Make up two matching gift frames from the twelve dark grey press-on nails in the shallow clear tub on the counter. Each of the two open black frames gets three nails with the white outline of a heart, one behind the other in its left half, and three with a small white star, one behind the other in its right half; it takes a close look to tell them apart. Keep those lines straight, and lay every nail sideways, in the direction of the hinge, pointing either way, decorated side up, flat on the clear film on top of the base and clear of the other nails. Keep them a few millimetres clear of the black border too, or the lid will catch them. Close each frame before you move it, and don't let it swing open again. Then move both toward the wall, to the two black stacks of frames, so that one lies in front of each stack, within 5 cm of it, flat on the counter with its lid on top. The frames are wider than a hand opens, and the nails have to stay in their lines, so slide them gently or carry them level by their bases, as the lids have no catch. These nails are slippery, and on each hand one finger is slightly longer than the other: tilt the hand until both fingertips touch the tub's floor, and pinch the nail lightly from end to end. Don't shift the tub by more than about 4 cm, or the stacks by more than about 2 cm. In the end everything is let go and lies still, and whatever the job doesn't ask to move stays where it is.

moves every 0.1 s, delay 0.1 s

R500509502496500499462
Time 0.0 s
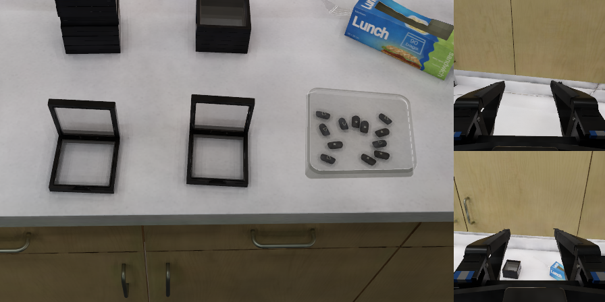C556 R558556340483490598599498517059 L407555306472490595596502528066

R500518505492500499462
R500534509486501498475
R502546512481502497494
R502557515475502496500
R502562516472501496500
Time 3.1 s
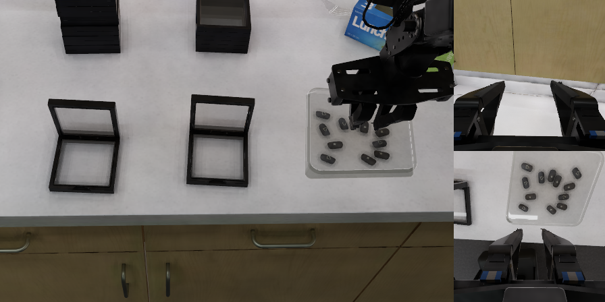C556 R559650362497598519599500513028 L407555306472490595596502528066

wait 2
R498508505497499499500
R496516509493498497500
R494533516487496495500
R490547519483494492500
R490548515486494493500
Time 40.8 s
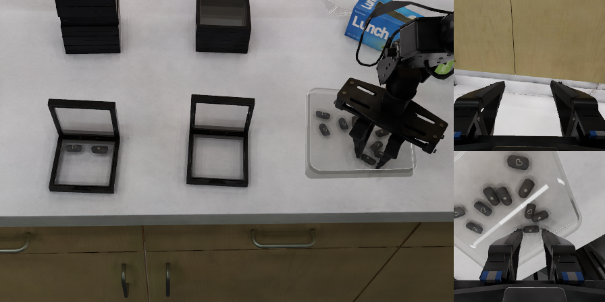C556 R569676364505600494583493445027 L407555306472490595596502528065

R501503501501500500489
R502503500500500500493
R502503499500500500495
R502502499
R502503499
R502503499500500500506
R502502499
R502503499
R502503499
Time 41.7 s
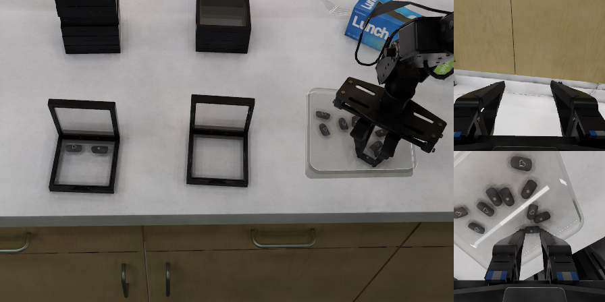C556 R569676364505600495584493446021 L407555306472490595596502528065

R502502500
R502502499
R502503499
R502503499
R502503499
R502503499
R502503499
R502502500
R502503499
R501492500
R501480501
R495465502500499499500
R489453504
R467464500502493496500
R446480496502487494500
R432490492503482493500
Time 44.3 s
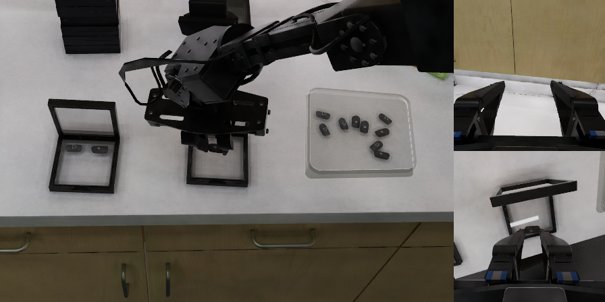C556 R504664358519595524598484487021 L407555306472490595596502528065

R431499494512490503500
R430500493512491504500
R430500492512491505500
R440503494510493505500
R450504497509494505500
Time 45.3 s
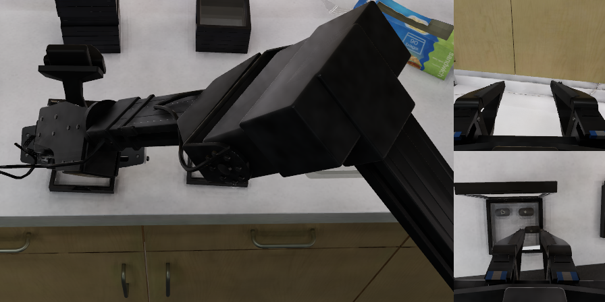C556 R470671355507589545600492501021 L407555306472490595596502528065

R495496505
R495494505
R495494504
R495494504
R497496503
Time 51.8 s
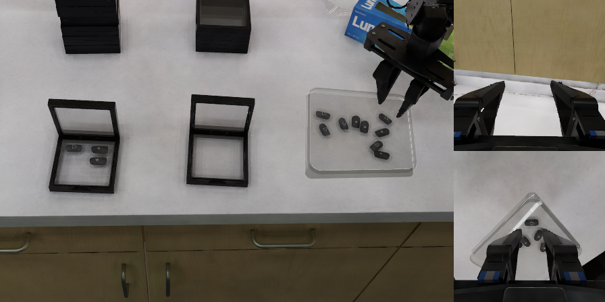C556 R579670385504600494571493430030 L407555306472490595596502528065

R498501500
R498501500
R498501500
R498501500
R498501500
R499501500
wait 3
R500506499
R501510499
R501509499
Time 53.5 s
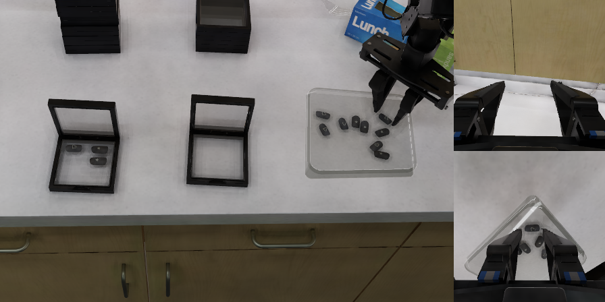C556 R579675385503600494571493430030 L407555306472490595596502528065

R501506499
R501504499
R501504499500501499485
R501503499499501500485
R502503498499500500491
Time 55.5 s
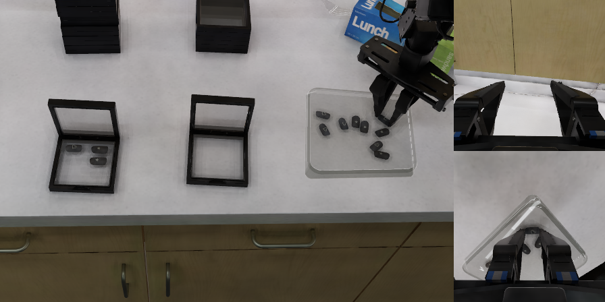C556 R578674383504600491571491431020 L407555306472490595596502528065

R470460486499494496500
R454475474497490495500
R443486466496486493500
R441488464497485493500
R444489463498484493500
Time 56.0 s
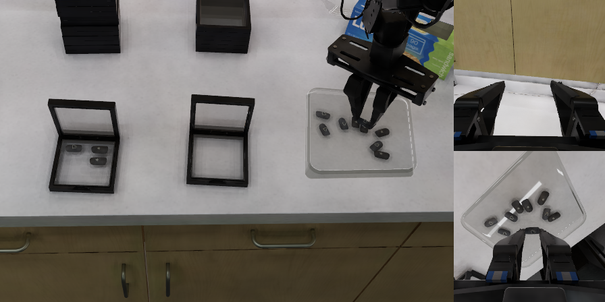C556 R561666372514598486579481442020 L407555306472490595596502528065

R446490464499484493500
R446490465501483493500
R444491465502481493500
R441491470505481494500
R439492474506480495500
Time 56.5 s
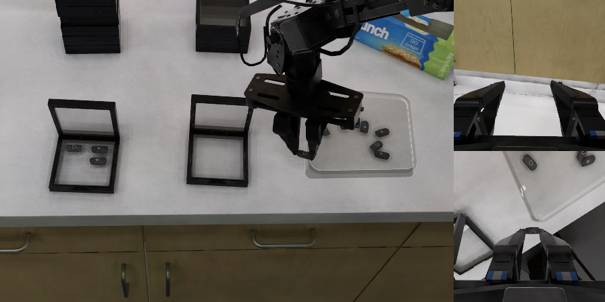C556 R534665355529596493590471468020 L407555306472490595596502528065

R437491482509481497500
R436492487510482499500
R433492494512484501500
R431493498512486502500
R431497500512488504500
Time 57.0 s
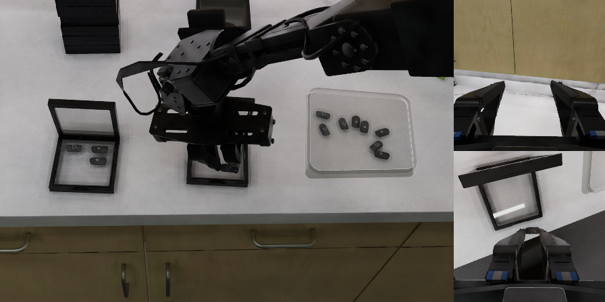C556 R508664351529595513595473485020 L407555306472490595596502528065

R432500500512489505500
R432500503513490506500
R431501504513491507500
R430500505513492508500
R430501505513493509500
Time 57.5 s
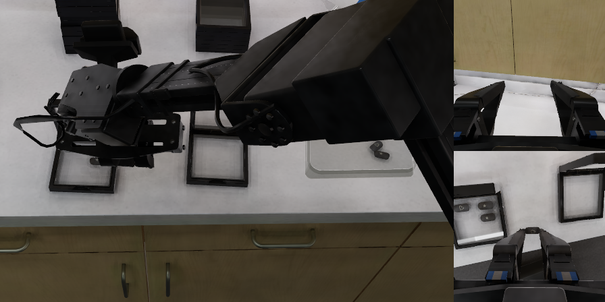C556 R479665352518593534598483495020 L407555306472490595596502528065

R440503506511494509500
R449505507509495508500
R467506510506498505500
R481507510504499503500
R491506509502500502500
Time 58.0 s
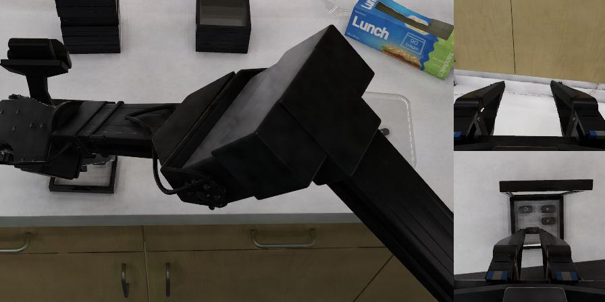C556 R460670354507589544600492500020 L407555306472490595596502528065

R496504507
R497499506
R498496506
R498494506
R499494506
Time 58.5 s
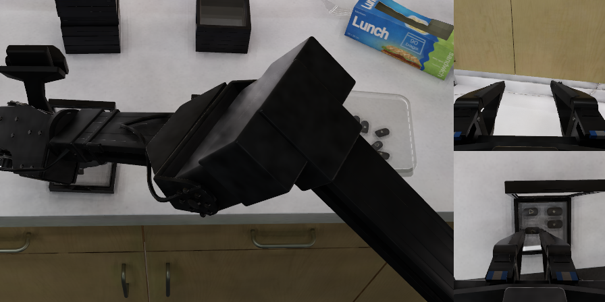C556 R459672355507589545600493500020 L407555306472490595596502528065

R500495505
R500495505
R499495504
R498495504
R498495502
R499497501
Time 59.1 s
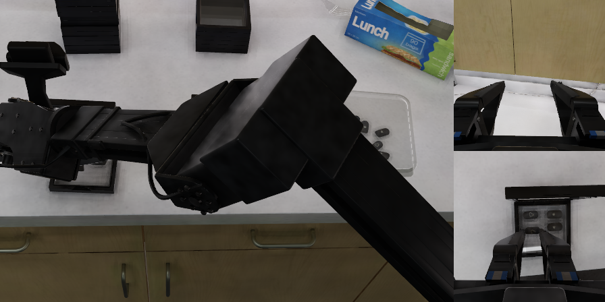C556 R459671356506589545600493500020 L407555306472490595596502528065

R499498501
R500498501
R499498501
R499498500
R499498500
R499498500
R499498500
R499498500
R499498500
R499498500
R499498500
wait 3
R499501500
R500502502
R500504502
R500506501
R501506500
R501506500
R502507499
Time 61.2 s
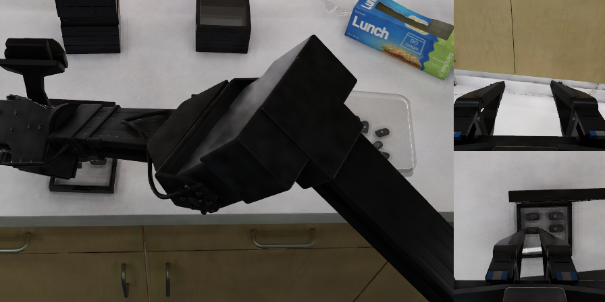C556 R458671357505589546600494500020 L407555306472490595596502528065

R502507499
R502507499
R503507499
R503507499
R503507499
R502504499
R501502500
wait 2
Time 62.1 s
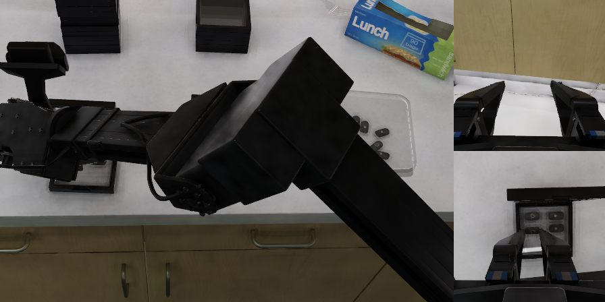C556 R459672356506589545600493500020 L407555306472490595596502528065

hold
hold
R500500500501500500514
R500500500501500500507
hold
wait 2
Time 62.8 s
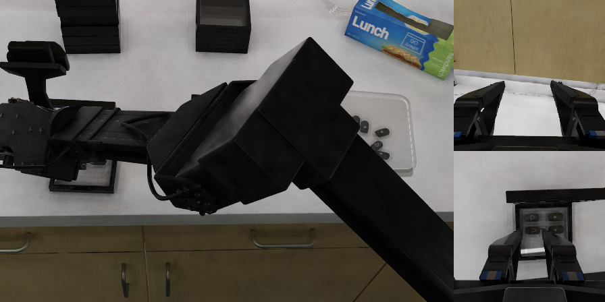C556 R459672357506588546600494499028 L407555306472490595596502528065

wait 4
R501492494
R501483489499499499500
R516476490496493494500
R529471492492486490500
R546477497489482487500
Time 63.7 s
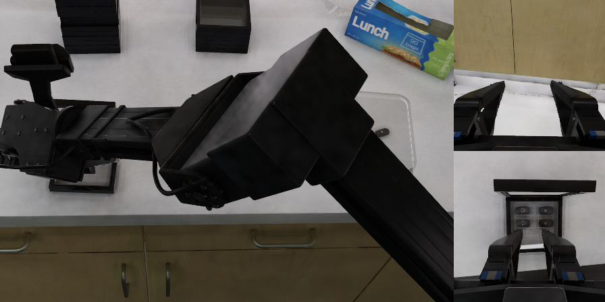C556 R467669352511591540598483513028 L407555306472490595596502528065

R558484504487481486500
R564488508486481487500
R564490507485482489500
R563491505484482491500
R563491504484482493500
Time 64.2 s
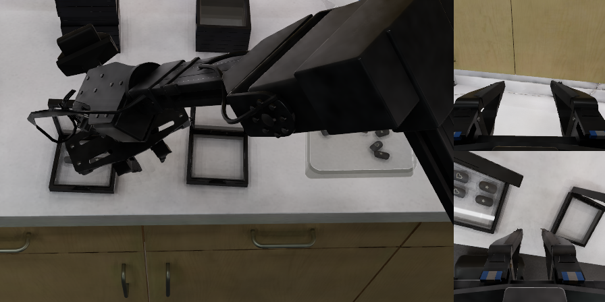C556 R493667353520595524584471546028 L407555306472490595596502528065

R563492504485483495500
R562492505485484496500
R562493506486485499500
R562494508486486501500
R561495513488487503500
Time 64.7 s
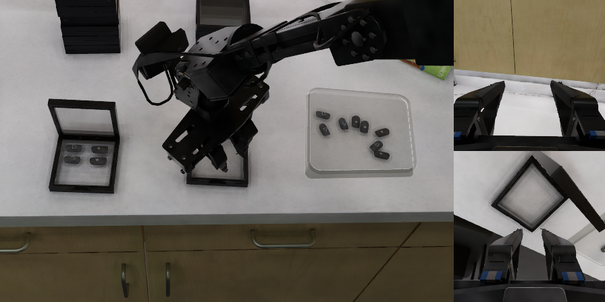C556 R521666356521597506564481574028 L407555306472490595596502528065

R561495517490488505500
R558495522493489507500
R557495526495489508500
R555495530498488508500
R553494534500488509500
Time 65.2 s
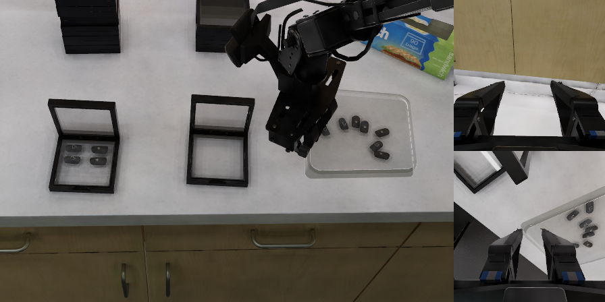C556 R548666365513599497547496588028 L407555306472490595596502528065

R552494537503487509500
R552496537504487508500
R541505530504490506500
R528515522503493504500
R513518513502496502500
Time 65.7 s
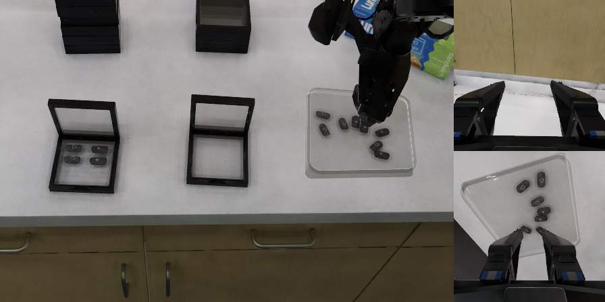C556 R569666379503600504529496596028 L407555306472490595596502528065

R502518507
R498511504
R498506502
R498503501
R498502501
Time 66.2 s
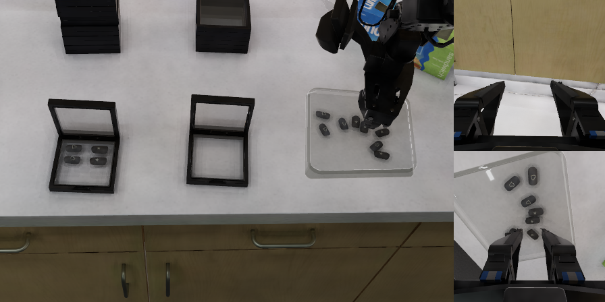C556 R570670380502600505527495596028 L407555306472490595596502528065

R498502501
R498502501
R498502500
R499501500
hold
hold
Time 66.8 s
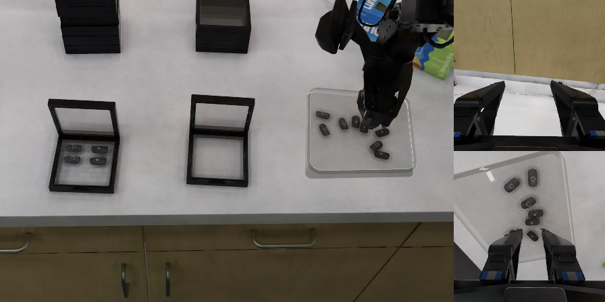C556 R569670380502600505527495596028 L407555306472490595596502528065

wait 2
R499506500500498500500
R498510501500497500500
R498509501500497500500
R499508501
R499507501
R499507500
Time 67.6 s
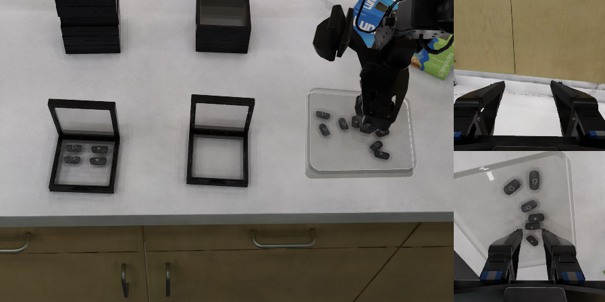C556 R569674381502600504525495597028 L407555306472490595596502528065

R499507501
R499507501
R499506500
R499504499
R499503499500499500489
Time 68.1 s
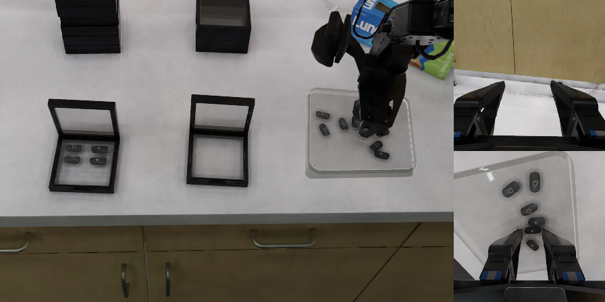C556 R569676381502600505525495597028 L407555306472490595596502528065

R499503499500499500489
R499503499500499500493
R499503499500500500495
R499503499
R500503499
R500503499500500500506
R499503499
R499503498
R499503498
R499503498
R499503498
R500503498
R499503498
R499491498
R499480498
R488471490498505499500
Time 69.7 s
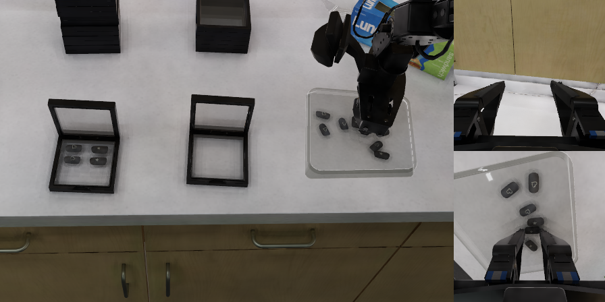C556 R569676380501600504524496597021 L407555306472490595596502528065

R475462486499509498500
R459471477499513495500
R447482470500515493500
R443490466501516492500
R443491466502515492500
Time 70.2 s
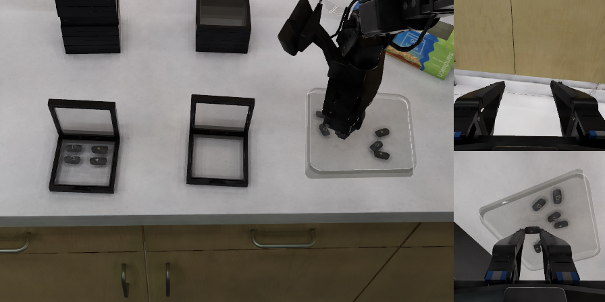C556 R552668370510600500546496589021 L407555306472490595596502528065

R445491469505515493500
R444492471508515494500
R442492477511515495500
R439491481513514497500
R437492487516515500500
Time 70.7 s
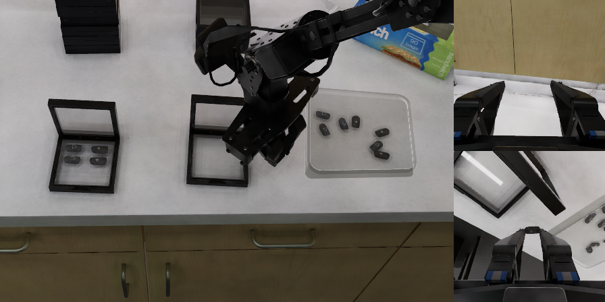C556 R524667356520598508570480569021 L407555306472490595596502528065

R435492493518516502500
R435495496518517505500
R435497496517518507500
R435497495517519510500
R435497493517519512500
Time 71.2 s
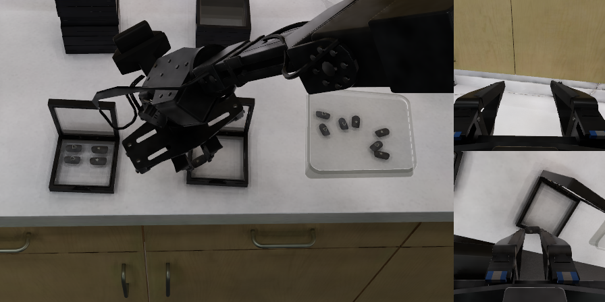C556 R498666353518595526588473540021 L407555306472490595596502528065

R434497491517519514500
R435496490516519516500
R443498493514516515500
R453501496511513513500
R471506502507508509500
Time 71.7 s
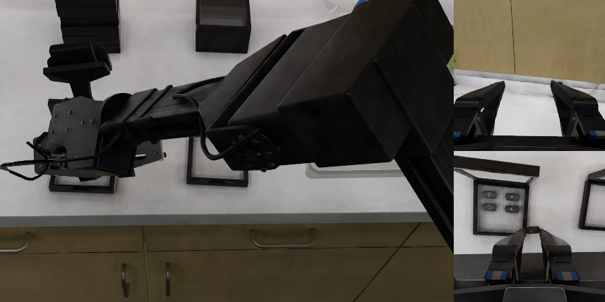C556 R472667349508590543599489507021 L407555306472490595596502528065

R485509507504504505500
R494507509503501502500
R497504509
R499500507
R500497506
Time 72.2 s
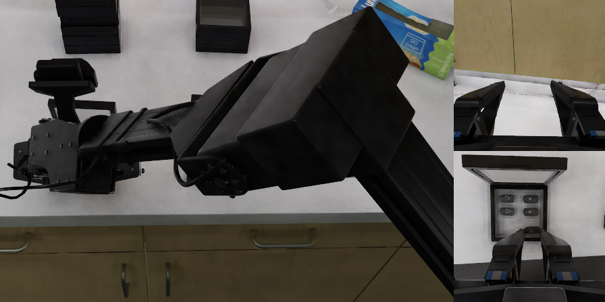C556 R468671350506589545600492504021 L407555306472490595596502528065

R500496506
R500496506
R500496506
R500495506
R500496505
R500497503
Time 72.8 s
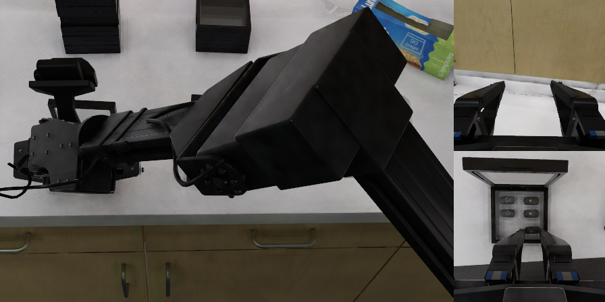C556 R469671351506589546600492504021 L407555306472490595596502528065

R500497502
R499497501
R499497501
R499497501
R499497501
R499497501
R499498500
R499498500
R499498500
R499498500
R499498500
R499498500
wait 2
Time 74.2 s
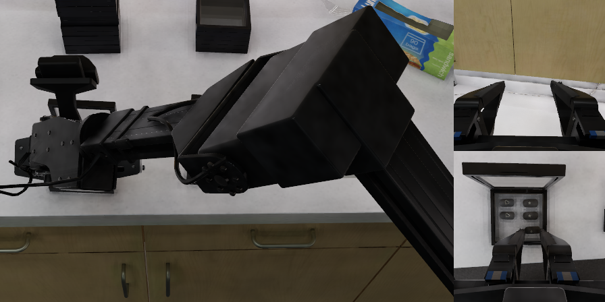C556 R468671351505588546600492503021 L407555306472490595596502528065

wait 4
R500503499
R499505499
R499507499
R499508499
R500508498
R501509498
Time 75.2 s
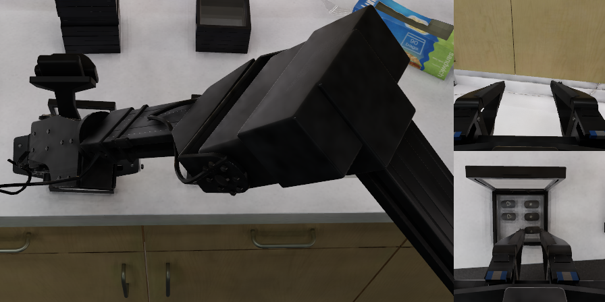C556 R468670352505588547600493503021 L407555306472490595596502528065

R501509498
R501509498
R501509498
R501509498
R502509497
R501506498
R501503499
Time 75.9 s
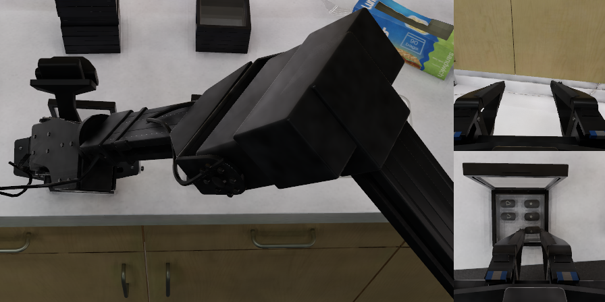C556 R468672351505588547600493503021 L407555306472490595596502528065

hold
hold
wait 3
R500500499500500500514
R501500500500500500506
hold
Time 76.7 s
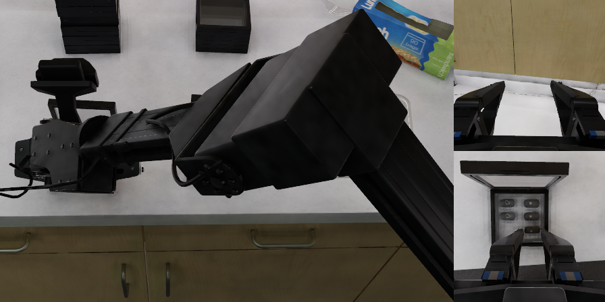C556 R468672351505588547600493503029 L407555306472490595596502528065

hold
hold
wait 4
R500492495
R501484492
R514477497497498496500
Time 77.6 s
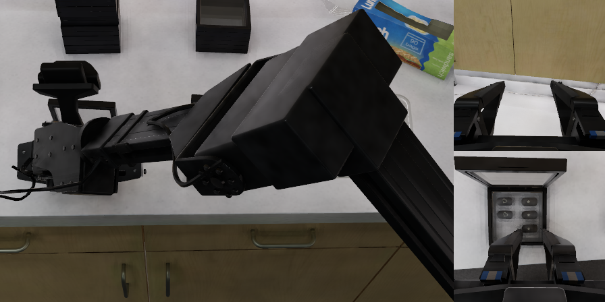C556 R470673350507589546600491503028 L407555306472490595596502528065

R527473504495496494500
R543478513492495492504
R555485522491497491500
R561489525489498492500
R561491521489497493500
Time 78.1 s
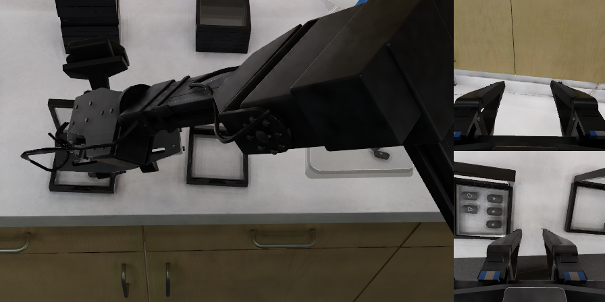C556 R491667354517593533596477515030 L407555306472490595596502528065

R560490517489497495500
R560491513488497495500
R559492511488497497500
R560493509488498498500
R561493510488499499500
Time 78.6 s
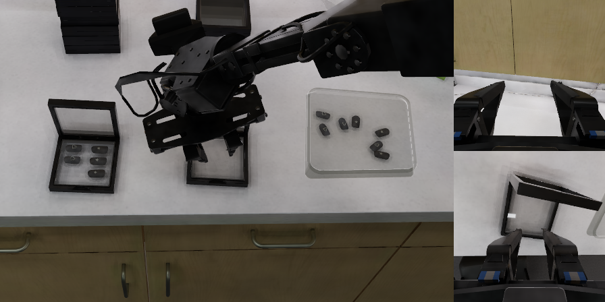C556 R516667358523596517593474527030 L407555306472490595596502528065

R561493512489499501500
R560494515491500503500
R560494518492501504500
R558494522494501506500
R557494524495501507500
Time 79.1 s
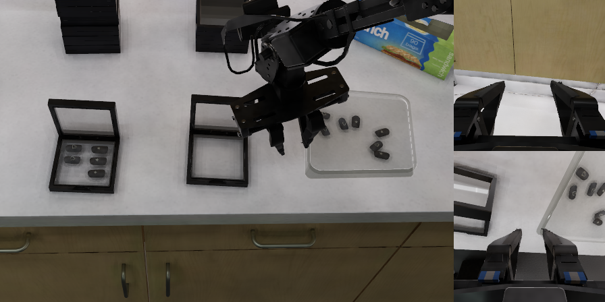C556 R546666364519598500592482534030 L407555306472490595596502528065

R555493527498501508500
R555493529500501508500
R555495529501500508500
R555496529502499507500
R543506522502499506500
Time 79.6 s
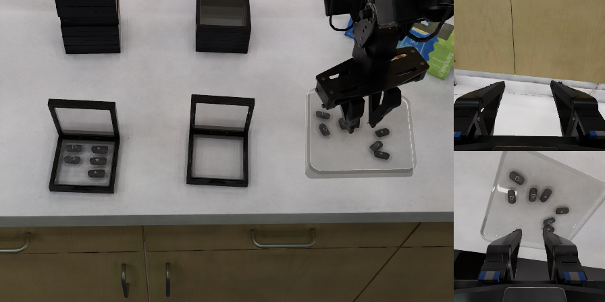C556 R568664374509600499593492537030 L407555306472490595596502528065

R530515517502500504500
R514517512
R504516508
R500509506
R499504505
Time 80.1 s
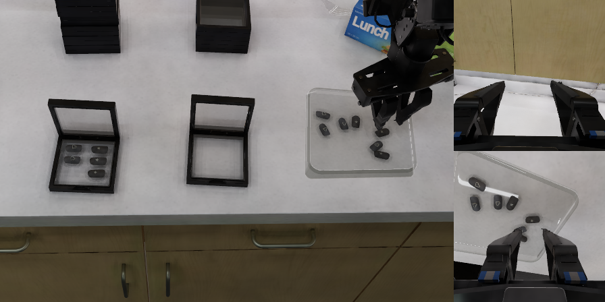C556 R576670378506600500593494537030 L407555306472490595596502528065

R499501505
R499501504
R499501503
R499501503
R500500504
R500501502
hold
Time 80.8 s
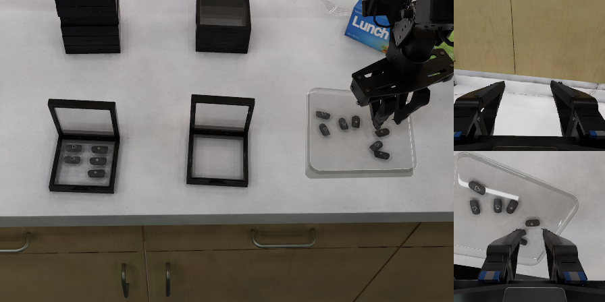C556 R576670379506600501593494537030 L407555306472490595596502528065

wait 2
R502505500500498500500
R502510499
R502509500500498500500
R501508500
R501507500
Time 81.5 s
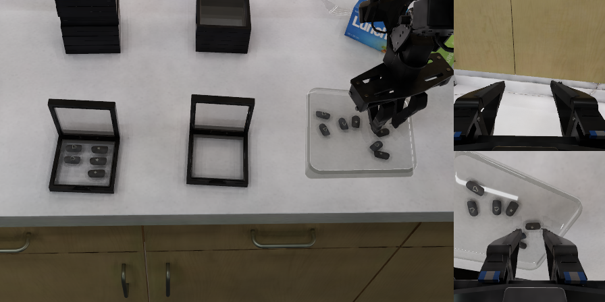C556 R576673379505600501592495539030 L407555306472490595596502528065

R501507500
R502507501
R502507500
R502505500
R502504499
